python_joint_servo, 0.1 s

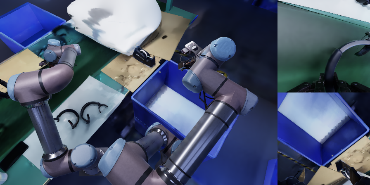R joints 46 -127 109 -94 -71 -41, 373 -305 433, 49 0 -87, -1 100 -1, 87. L joints 103 -47 70 -92 -69 -46, 587 619 60, -40 29 -87, -72 49 49, 20. Camera -146 -21 1048, 52 -2 -85, -3 -100 0
right.servo_j([0.796, -2.217, 1.910, -1.642, -1.231, -0.708])
right.gripper.move(0.087)
left.servo_j([1.794, -0.820, 1.226, -1.605, -1.198, -0.803])
left.gripper.move(0.020)

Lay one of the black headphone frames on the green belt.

left.servo_j([1.804, -0.786, 1.255, -1.672, -1.192, -0.791])
left.gripper.move(0.000)
